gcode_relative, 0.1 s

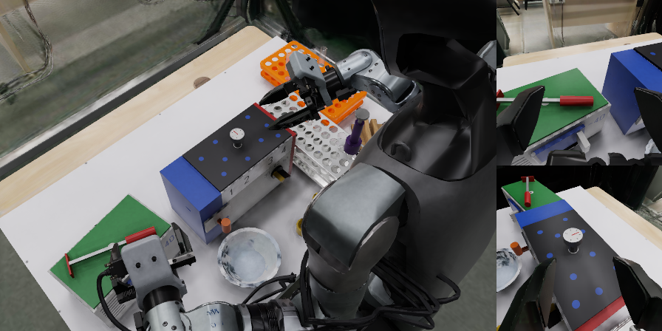R 263 -4 198, 44 80 -40, 87 -49 -2, 51. L 219 287 181, 90 -34 -26, -35 -94 1, 82. Camera -75 345 773, 41 -36 -84, -66 -75 0

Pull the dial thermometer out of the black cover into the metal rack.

T1 G91 G1 X0.4 Y2.9 Z-0.2 A0.2 B0.0 C0.3 S49.8
